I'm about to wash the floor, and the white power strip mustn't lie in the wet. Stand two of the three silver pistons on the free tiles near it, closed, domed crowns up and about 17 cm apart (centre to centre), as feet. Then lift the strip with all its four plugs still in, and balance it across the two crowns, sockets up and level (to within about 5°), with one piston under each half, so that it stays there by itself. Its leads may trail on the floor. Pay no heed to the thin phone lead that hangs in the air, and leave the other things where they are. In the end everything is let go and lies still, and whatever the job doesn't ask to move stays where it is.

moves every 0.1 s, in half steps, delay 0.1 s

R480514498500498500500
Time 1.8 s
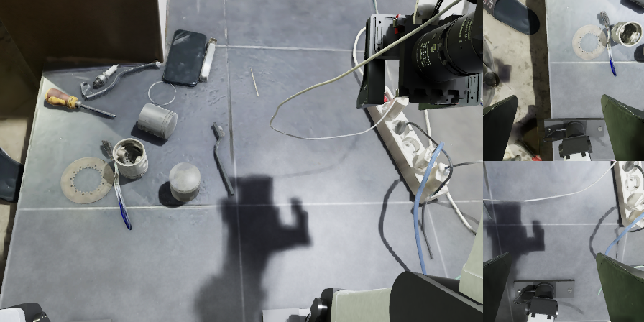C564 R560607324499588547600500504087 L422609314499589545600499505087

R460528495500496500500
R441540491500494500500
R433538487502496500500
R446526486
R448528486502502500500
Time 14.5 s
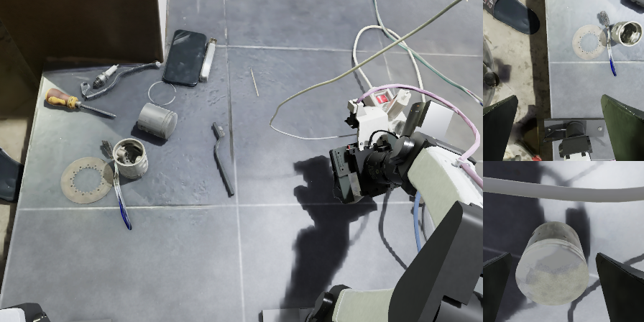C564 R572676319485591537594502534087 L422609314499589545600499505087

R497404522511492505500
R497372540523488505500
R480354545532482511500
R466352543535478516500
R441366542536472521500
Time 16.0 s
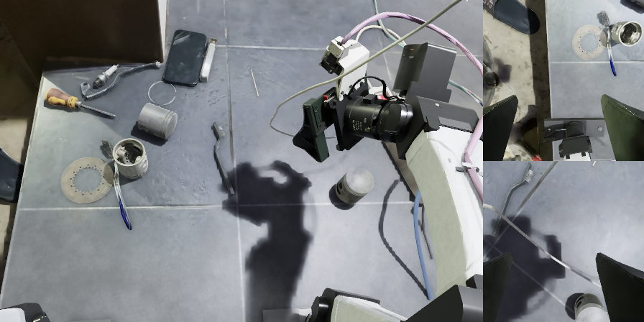C564 R541643334445563554574508567087 L422609314499589545600499505087

R405512505508484520500
R425508497502488517500
R424510499500488516500
R419514506502488517500
R406522508504484519500
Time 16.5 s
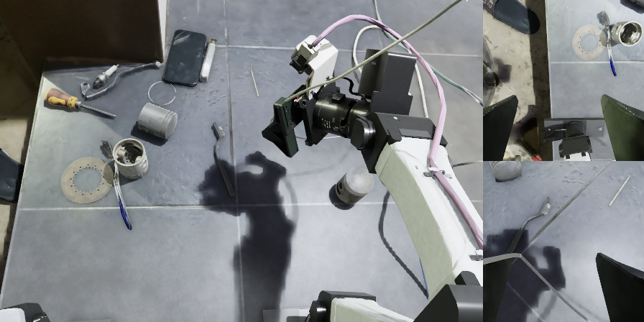C564 R526643339434551555566505575087 L422609314499589545600499505087

R427528496495488515500
R430530494495488515500
R421524503500486516500
R409528504500484516500
R429530496495488513500
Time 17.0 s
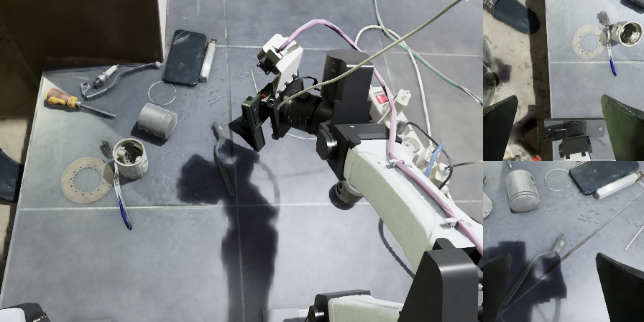C564 R510646343424539552557503582087 L422609314499589545600499505087

R431530497495488513500
R423526503499486514500
R411532504501482515500
R429532496495486511500
R433530497495488511500
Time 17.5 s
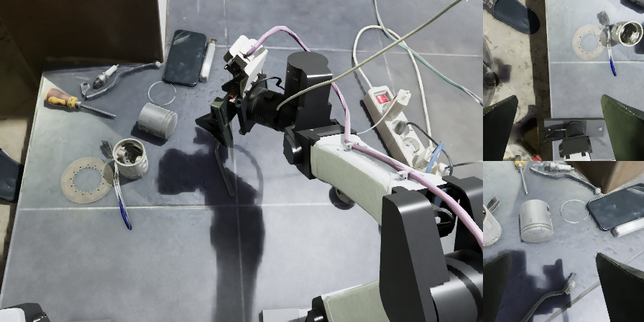C564 R496651346416530546549503587087 L422609314499589545600499505087

R434522502499488512500
R433526499498486510500
R440522501498488508500
R456506502499492506500
R459494507501494506500
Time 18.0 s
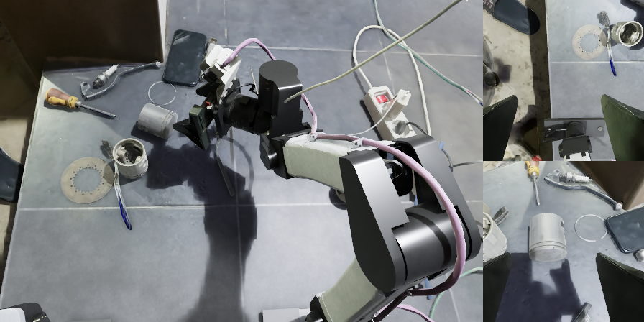C564 R487656347412524540542503591087 L422609314499589545600499505087

R459488509505494507500
R457490509505494507500
R461496508503494507500
R465494509501494506500
R465494509501494506500
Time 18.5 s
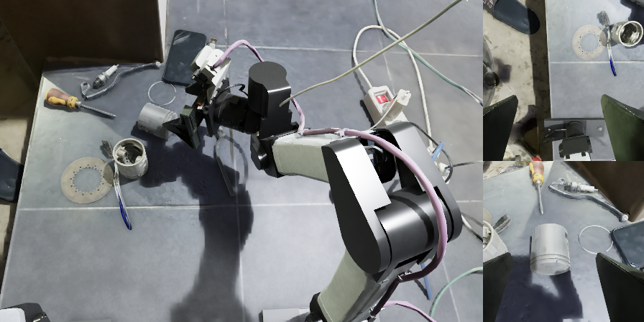C564 R482657348410520539540502592087 L422609314499589545600499505087

R466492507503494507500
R466492505503494505500
R473492502
R477490503
R479490503
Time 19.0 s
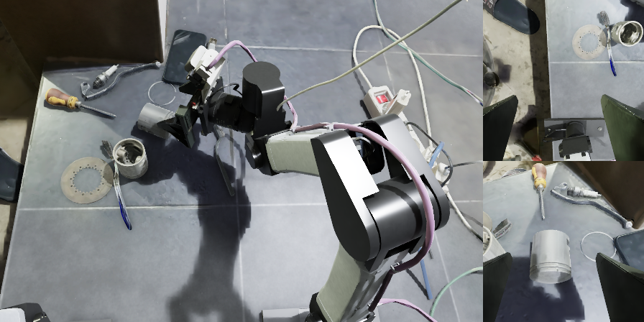C564 R480657349409519537538501593087 L422609314499589545600499505087

R481490504
R481490504
R481488504
R485492503
R491496502
hold
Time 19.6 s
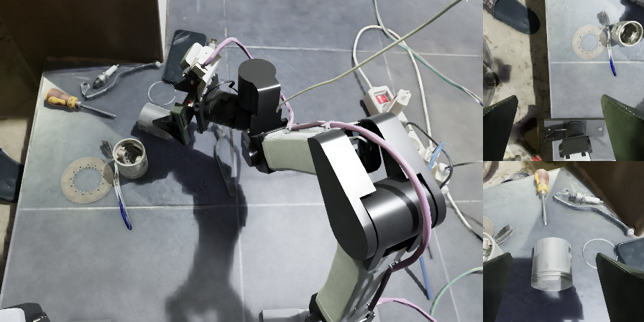C564 R477656349408517536536501593087 L422609314499589545600499505087

hold
hold
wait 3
R485526503
R470550506
R469564503
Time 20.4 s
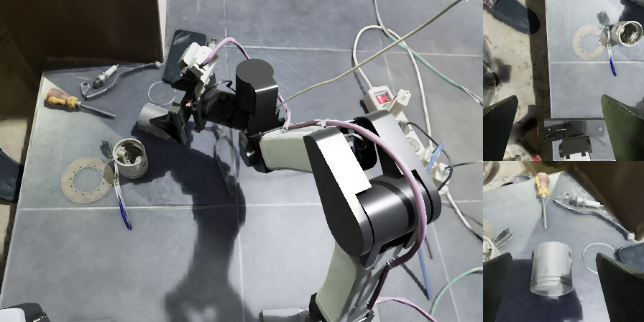C564 R474658349408515535535499594087 L422609314499589545600499506087

R481564502494502499500
R490548506
R492542506
R495538503
R498532502
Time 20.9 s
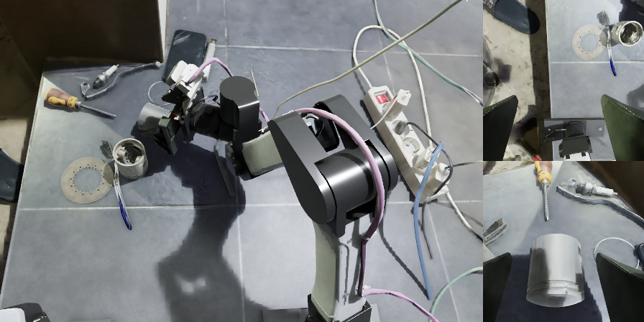C564 R471670349408516534535501594087 L422609314499589545600499506087

R500524502
R502522502
R502520500
R502520500
R502520500
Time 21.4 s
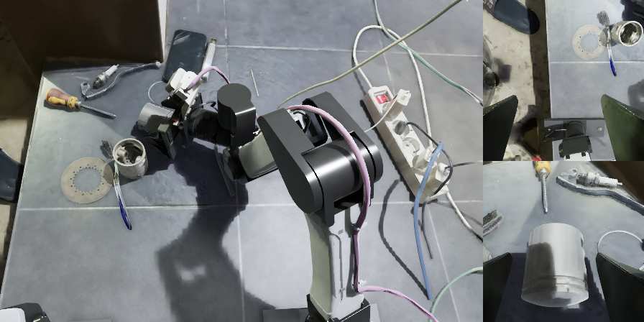C564 R471674350408516535535501594087 L422609314499589545600499506087

R502516500
R502512498
R502506498
R502504498
R502504498
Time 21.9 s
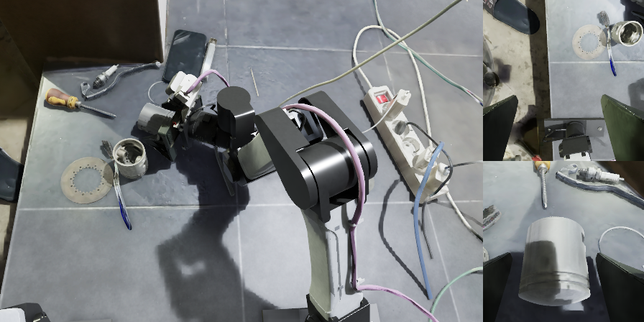C564 R471675350408516535536501593087 L422609314499589545600499506087

R502506498
R502504498
R502504498
R502504498
R502504498
R502504498
R502504498
R502504498
R502504498
R502504498
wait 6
R502502498498500498460
R500502498498500498460
R500500500500500500460
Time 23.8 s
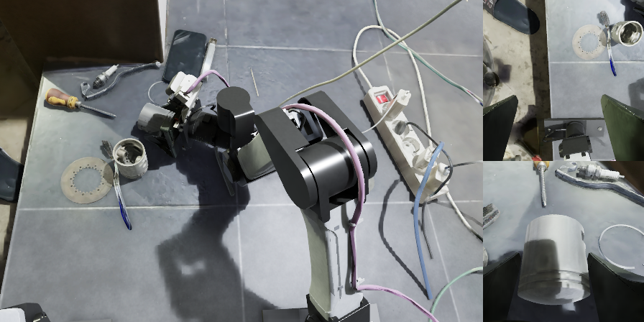C564 R471676350408517535536502593057 L422609314499589545600499506087

R500496500502500500460
R500498500500500500460
R500498500500500500460
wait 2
R500474500499500496490
R500452500498500491490
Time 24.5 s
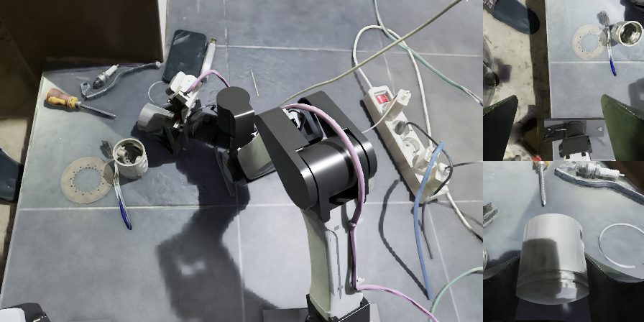C564 R471676350408519535536503593057 L422609314499589545600499506087

R505426503497500485490
R506402510502500482490
R518388522505500477490
R527376537512498476490
R544380549520498476490
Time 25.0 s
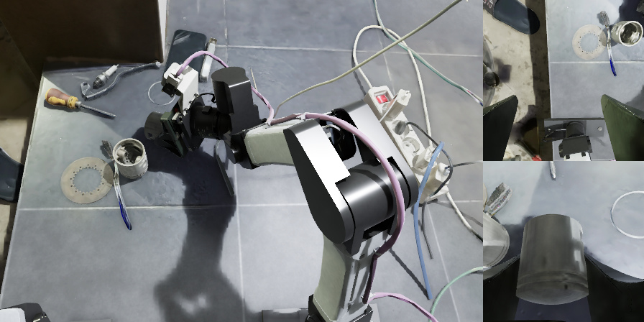C564 R477673344416547527538516591057 L422609314499589545600499506087

R561394555522496474490
R551414555522498482490
R554428553522496482490
R559434546517496481490
R557436546516496483490
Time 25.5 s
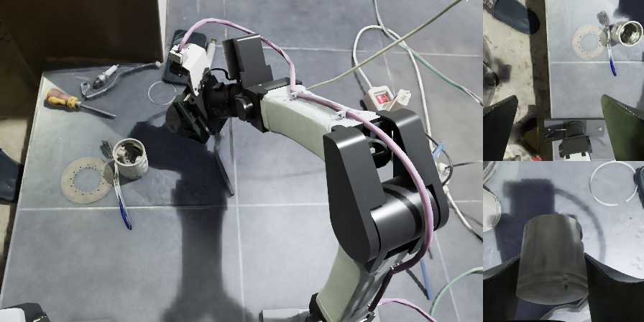C564 R490668346428566522540514590057 L422609314499589545600499506087

R562434553518496482490
R567442550515496479490
R559450548515496481490
R567460550511496478490
R574472545506496473490
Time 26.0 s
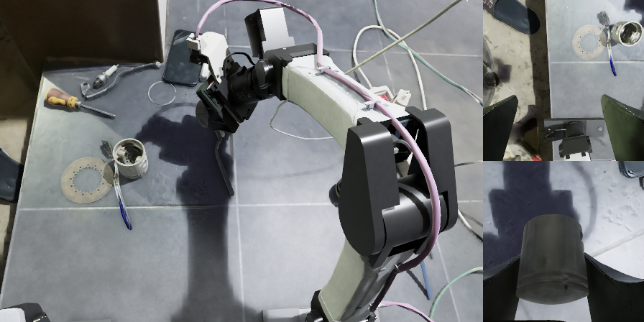C564 R504663349440578519542510590057 L422609314499589545600499506087

R566478544505496477490
R571480547506496475490
R576478544502496472490
R568480542505498477490
R574482543506498475490
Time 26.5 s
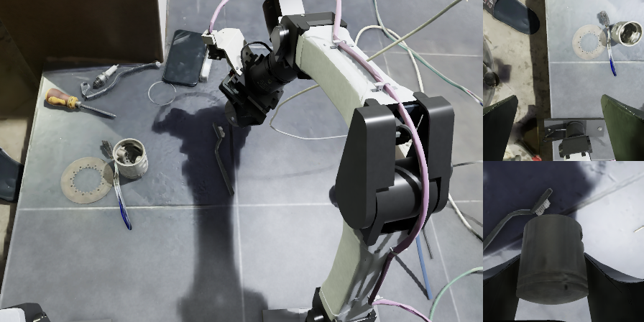C564 R519663351457590511543509590057 L422609314499589545600499506087

R581482539501498469490
R573482539502498474490
R579486540502498472490
R586486536499498469490
R576486534500498471490
